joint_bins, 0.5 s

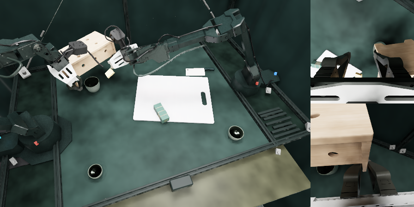R joints -14 34 -13 -62 44 85, 254 108 117, 73 43 -53, 50 -87 -2, 10. L joints 29 -41 44 -1 72 2, 90 280 173, 12 -24 -96, 90 44 0, 55. Camera -461 150 705, 56 -19 -81, -31 -95 1

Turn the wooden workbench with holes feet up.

143 112 129 169 161 109 0 128 128 128 128 128 128 255
